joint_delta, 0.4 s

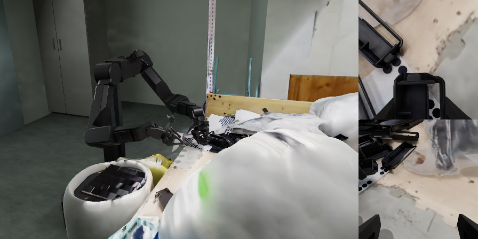R joints -6 31 -6 -97 -40 30 42, 465 -290 125, 79 45 -42, 50 -87 1, 72. L joints 45 4 -48 62 31 -4 -67, 535 -107 50, 32 -38 -87, -73 -68 2, 42. Camera 984 -1733 795, -32 88 -34, 94 34 0

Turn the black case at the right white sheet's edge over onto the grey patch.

R495501504510473510507500 L478454557578596486551493
